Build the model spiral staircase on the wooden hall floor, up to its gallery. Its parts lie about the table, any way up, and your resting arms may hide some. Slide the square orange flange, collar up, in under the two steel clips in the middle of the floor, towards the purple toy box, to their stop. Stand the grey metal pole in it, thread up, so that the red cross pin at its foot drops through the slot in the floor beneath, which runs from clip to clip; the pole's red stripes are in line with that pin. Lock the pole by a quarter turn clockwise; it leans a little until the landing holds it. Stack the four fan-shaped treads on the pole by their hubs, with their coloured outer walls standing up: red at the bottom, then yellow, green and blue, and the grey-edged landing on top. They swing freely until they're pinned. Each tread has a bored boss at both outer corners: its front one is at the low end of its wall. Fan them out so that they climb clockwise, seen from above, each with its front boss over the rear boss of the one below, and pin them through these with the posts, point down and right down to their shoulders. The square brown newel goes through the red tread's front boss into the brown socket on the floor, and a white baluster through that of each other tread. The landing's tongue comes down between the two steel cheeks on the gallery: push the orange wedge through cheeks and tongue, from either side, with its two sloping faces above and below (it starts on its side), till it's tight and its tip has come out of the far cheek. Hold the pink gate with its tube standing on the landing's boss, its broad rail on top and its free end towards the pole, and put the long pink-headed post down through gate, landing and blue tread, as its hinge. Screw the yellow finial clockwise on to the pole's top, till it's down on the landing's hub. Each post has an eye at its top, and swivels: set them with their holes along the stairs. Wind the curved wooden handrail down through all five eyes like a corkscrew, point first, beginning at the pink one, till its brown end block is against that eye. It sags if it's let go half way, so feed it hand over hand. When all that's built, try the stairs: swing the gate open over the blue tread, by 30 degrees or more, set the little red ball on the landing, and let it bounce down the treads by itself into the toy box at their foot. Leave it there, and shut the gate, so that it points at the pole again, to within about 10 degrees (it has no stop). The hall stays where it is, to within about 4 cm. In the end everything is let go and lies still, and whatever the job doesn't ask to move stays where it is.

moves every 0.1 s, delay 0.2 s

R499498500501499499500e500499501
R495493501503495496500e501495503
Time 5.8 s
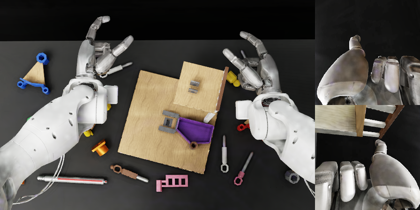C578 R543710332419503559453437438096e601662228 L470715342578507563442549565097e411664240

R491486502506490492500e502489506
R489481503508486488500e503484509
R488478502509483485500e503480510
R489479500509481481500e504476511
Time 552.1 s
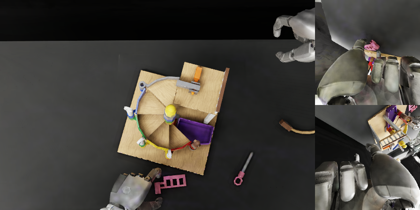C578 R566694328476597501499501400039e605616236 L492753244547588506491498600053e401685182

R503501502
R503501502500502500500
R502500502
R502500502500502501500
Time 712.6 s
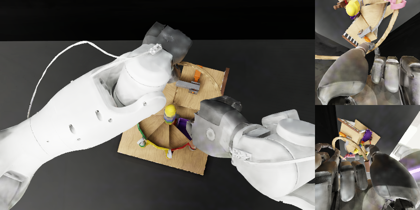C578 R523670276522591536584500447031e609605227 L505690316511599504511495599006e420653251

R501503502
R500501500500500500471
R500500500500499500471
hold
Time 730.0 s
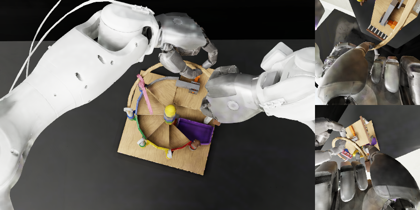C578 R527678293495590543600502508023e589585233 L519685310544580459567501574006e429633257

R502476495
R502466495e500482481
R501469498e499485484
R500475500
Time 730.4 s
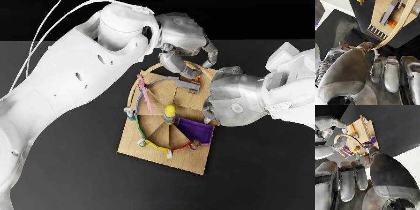C578 R528668290495590543600502508023e590581228 L519685310544579459567501574006e429633257

R501487501
R501497501
hold
hold
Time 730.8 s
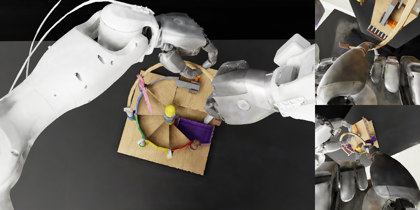C578 R527662290495590544600502508023e591579225 L519685310544579459567501574006e429633257

R499499506499504501500e502503503
R497496520498512507500e509514508
R498494535496522515500e519527512
R508494547493532519500e526538513
R525497552489537521500e528544510
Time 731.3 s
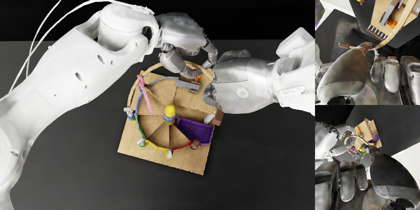C578 R526660298492590542599514490023e595585227 L519685310544579459567501574006e429633257

R541503550486539521500e527545505
R551510541485536517500e524541500
R550513528487529513500e519532496
R533510515492518508500e511519496
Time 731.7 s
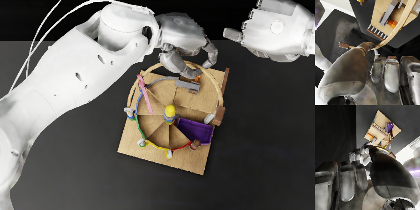C578 R541659320485594531569533436023e605601230 L519685310544579459567501574006e429633257

R513505504497506503500e504507498
R502501500
hold
hold
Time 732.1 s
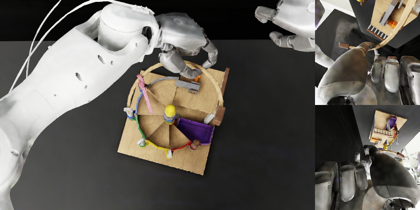C578 R549661323483595528556532424023e609608229 L519685310544579459567501574006e429633257

hold
R504505504497505502500e500504502
R512520514492515506500e500516506
R525541520486527509500e501531509
R536559517480534510500e502540508
R543568508477534510500e502541505
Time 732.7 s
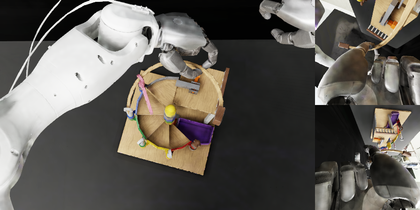C578 R555669329480596521534527410023e609614231 L519685310544579459567501574006e429633257

R540564498479528507500e502535501
R526543494486518503500e501523499
R509517496495507501500e501509499
R502504499
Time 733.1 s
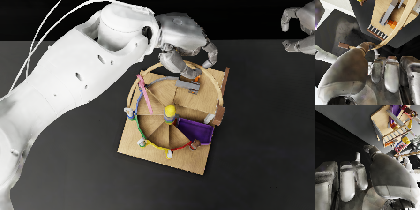C578 R570694331475597502491500400023e610628232 L519685310544579459567501574006e429633257

R501500500
hold
hold
hold
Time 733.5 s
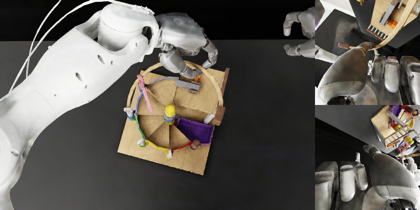C578 R571694331474597503491500400023e610629232 L519685310544579459567501574006e428633257

L499500501500498500498
L497500502500496500498
L497500502501496500498
L498499501501496499498
L498499501500496499498
L497501502500496500498
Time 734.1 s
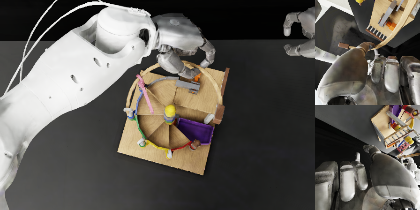C578 R571694331474597502491500400023e610629232 L518686311547580462563500578006e426633257

L497501502500496500498
L497501502500496500498
L498501502500496500498e494507498
L498501502500496500498e494507498
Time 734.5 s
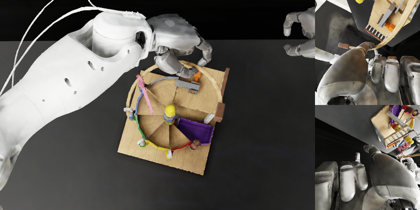C578 R571694331474597502491500400023e610629232 L516686312550580466558500582006e423634256

L497502502499497500498
L497501502500497500498
L497501501500496500498
L498501501500496500498
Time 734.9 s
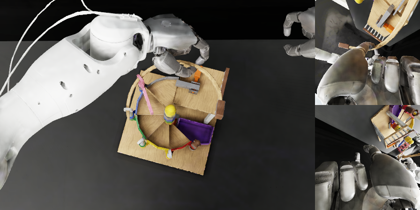C578 R571694331474597502491500400023e610629232 L515687313551580468554500584006e421635255

L498501502500496500498
L497500502500496500498
L497501502500496500498
L497501502500496500498
